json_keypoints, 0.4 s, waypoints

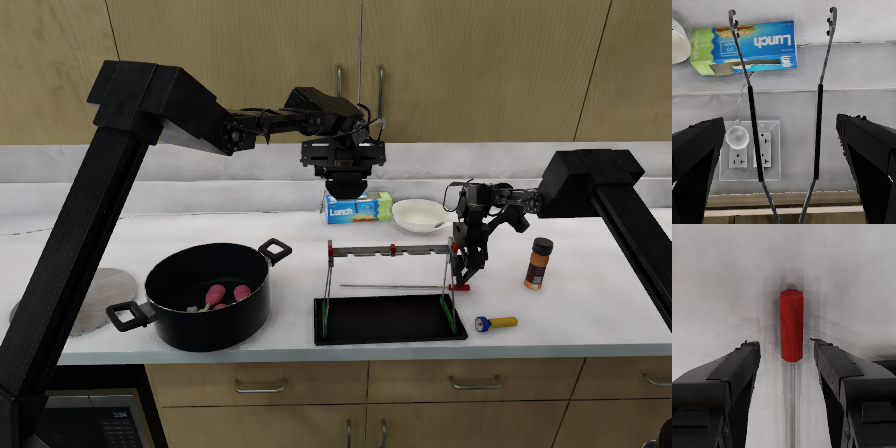R 588 -260 35, 4 0 -100, -100 8 -4, 31. L 603 7 282, 67 0 -75, 0 100 0, 65. Camera -189 44 591, 88 -3 -47, -3 -100 0
{"right": {"points": [583.8, -259.5, 155.0, 614.0, -262.0, 36.1, 563.0, -257.8, 34.0]}, "left": {"points": [522.7, 7.1, 371.7, 602.8, 49.7, 282.5, 602.6, -35.1, 282.2]}}

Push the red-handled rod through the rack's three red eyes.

{"right": {"points": [582.5, -256.1, 151.4, 608.1, -258.2, 32.3, 566.1, -254.8, 30.7]}, "left": {"points": [522.5, 7.1, 373.2, 602.8, 50.3, 284.1, 602.6, -35.7, 283.7]}}
